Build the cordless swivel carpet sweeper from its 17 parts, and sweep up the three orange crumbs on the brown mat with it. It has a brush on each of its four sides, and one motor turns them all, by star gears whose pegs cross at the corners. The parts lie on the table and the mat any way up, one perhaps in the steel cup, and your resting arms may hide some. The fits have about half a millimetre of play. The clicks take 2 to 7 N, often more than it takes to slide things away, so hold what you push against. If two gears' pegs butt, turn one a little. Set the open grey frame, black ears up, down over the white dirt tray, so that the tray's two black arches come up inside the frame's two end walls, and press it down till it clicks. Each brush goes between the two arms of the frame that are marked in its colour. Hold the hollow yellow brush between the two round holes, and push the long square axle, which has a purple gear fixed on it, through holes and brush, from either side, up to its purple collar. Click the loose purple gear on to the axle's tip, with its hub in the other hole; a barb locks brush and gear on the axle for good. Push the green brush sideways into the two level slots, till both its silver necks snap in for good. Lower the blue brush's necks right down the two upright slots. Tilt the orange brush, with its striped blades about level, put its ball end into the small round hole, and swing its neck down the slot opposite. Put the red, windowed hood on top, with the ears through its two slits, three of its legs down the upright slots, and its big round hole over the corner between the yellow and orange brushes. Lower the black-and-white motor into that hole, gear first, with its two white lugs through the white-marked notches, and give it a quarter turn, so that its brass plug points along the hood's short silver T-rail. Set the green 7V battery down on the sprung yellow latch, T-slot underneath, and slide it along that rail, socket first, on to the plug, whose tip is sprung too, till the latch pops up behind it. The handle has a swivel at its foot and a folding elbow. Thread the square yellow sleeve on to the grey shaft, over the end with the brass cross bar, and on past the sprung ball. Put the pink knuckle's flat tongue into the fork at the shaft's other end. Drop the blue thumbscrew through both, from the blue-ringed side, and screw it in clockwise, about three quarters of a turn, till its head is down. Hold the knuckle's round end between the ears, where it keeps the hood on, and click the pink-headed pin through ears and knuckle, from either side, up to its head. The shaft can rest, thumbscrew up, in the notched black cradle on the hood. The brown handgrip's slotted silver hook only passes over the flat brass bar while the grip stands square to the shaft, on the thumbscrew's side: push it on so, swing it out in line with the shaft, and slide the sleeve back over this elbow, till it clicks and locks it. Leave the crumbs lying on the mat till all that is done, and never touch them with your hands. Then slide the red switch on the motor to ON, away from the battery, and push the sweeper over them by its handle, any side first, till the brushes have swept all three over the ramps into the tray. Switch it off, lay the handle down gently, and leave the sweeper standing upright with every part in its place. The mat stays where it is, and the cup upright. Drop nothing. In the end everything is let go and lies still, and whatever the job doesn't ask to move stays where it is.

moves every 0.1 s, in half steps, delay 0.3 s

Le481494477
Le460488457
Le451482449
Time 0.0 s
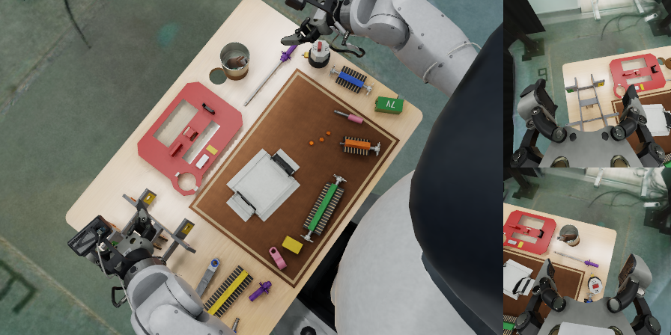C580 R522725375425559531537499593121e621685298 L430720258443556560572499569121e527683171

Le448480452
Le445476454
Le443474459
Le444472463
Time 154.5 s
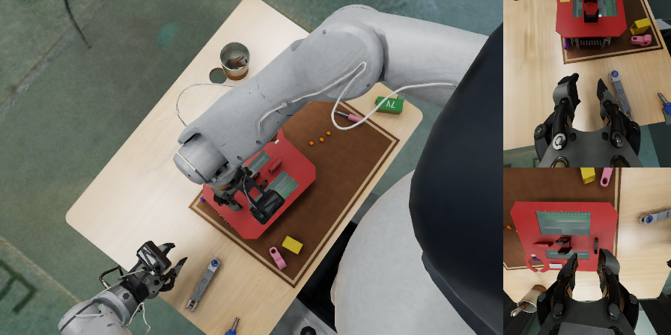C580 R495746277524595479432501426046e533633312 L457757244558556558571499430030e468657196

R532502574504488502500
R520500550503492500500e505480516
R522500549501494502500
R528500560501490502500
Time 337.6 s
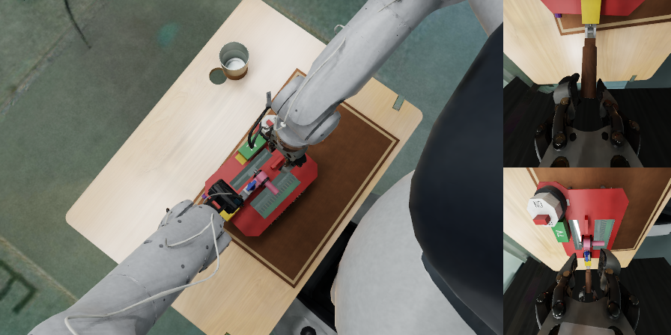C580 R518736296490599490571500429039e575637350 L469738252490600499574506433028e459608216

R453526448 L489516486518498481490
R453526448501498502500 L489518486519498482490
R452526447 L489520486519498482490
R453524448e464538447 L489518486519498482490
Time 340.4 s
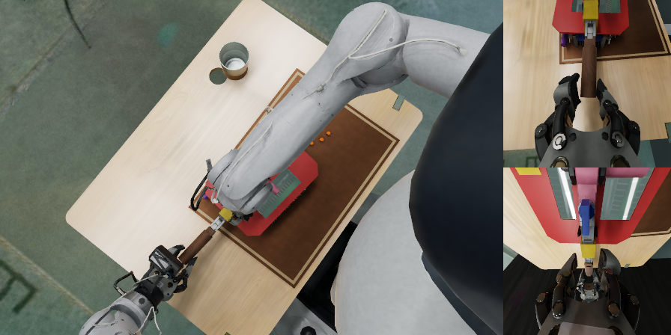C580 R490750269489599491572502431039e549655322 L462761244553555564577501436028e467656193

R497530497499500496500
R498538494498498494500
R499538493498498494500
R499524496500500497495
R501508494502500499495
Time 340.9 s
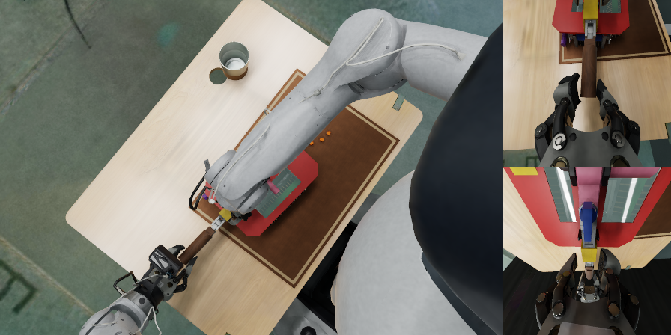C580 R489754269491599491573500431039e548656320 L462761244553555564577501436028e467656193

R500500497500500500492
R499500498500500500492
R500500500500500500492
R500500500500500500492
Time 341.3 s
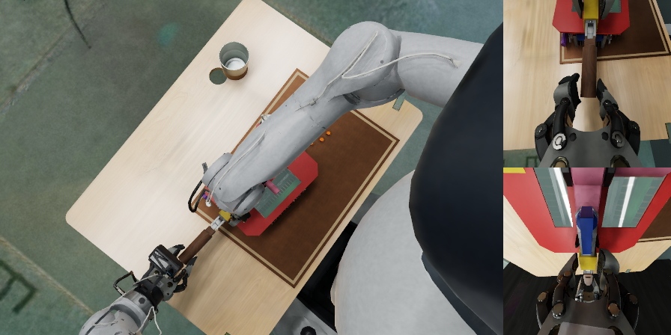C580 R489757269494599491573498432034e547658317 L462761244553555565577501436028e467656193

R500500500500500500495
R500500500500500500506
R499498498
R499496498
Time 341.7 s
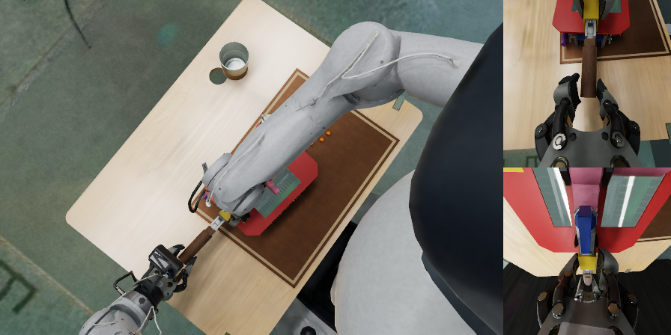C580 R489757269494599490573498432032e547658317 L462761244553555565577501436028e467656193

R492494493
R487494487
R483494483
R480494478
R480496475
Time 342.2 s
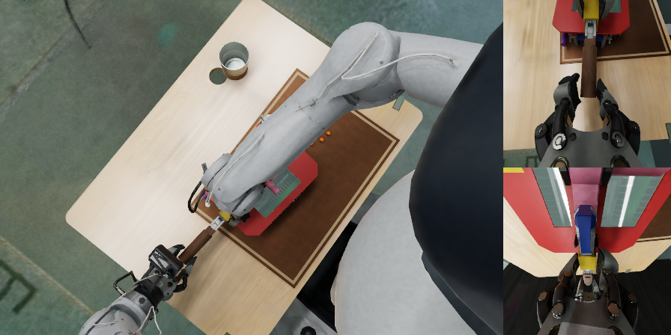C580 R489757269494599491573498431032e547658317 L462761244553555565577501436028e467656193

R484498477498500501506
R485496479
R485496479
R484496477
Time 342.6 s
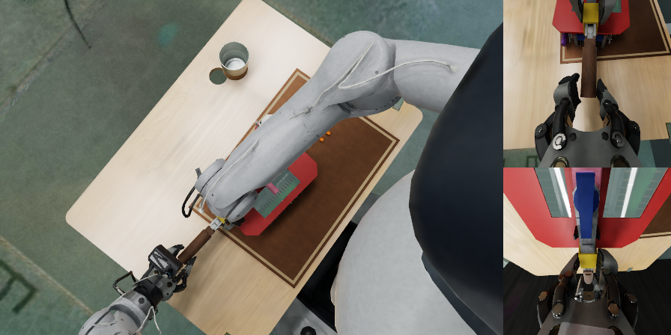C580 R486757266494599491573498432030e545658313 L462761244553555565577501436028e467656193

R484496477
R485496479
R485496479
R488496482
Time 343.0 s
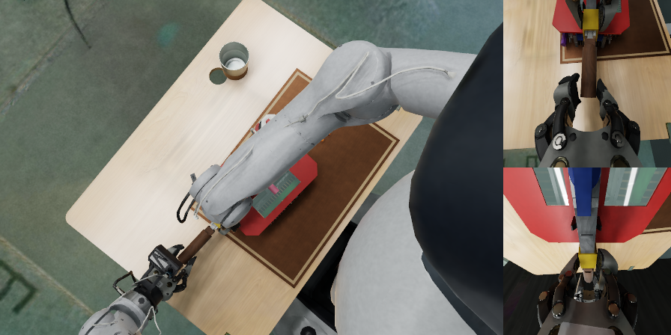C580 R483757263494599491573498431030e543658309 L462761244553555565577501436028e467656193

R488496482
R488496482
R486494480e502508483
R489494483e501508489
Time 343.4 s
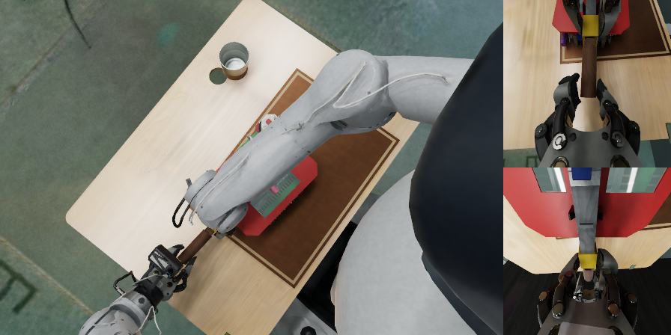C580 R481757261494599491573498431030e542658306 L462761244553555565577501436028e467656193

R493494485
R494494487
R494494487
R494494487
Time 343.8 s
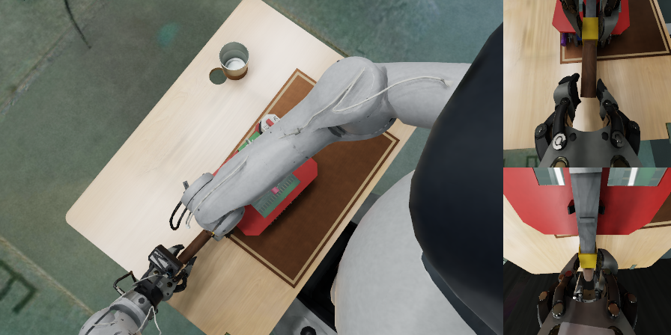C580 R480757260495600492573498431030e542659304 L462761244553555565577501436028e467656193

R494494487
R496494488
R496494488
R496494488
R494494489
R494494489
R494494489
R494496489
R494496489
R495494491
R495494491
R495496491
R495496491
R495496491
R497496493
R497496493
R497496493
R497496493
R497496493
R498496494
R498496494
R498496494
R498496494
R498496494
R500498497500500500490
R503500503
R501500502500500500514
R501500502500500500513
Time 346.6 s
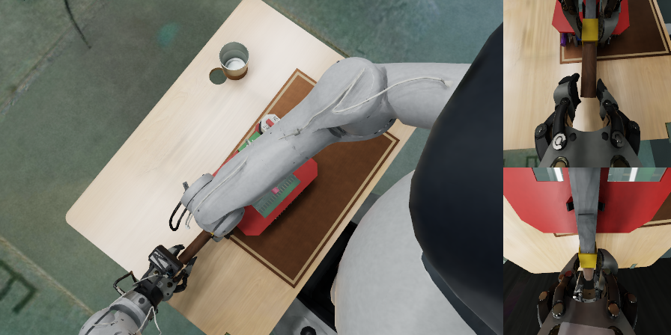C580 R480757260494599491573498431030e542659303 L462761244553555564577501436028e467656193

R503500503502500499509
R504504515
R504504515
R503506516
